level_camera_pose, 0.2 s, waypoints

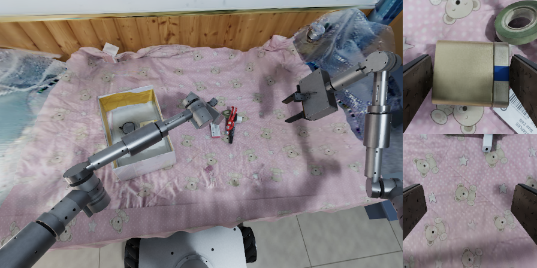R 370 684 412, -41 91 1, 2 0 100, 74. L 100 830 479, 33 87 38, 75 0 -66, 62. Camera 872, 6 91 41, 100 -6 0
R593671353459591501502500600074 L525707370533587538575500434062

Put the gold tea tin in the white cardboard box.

L525707370533587538575500434053
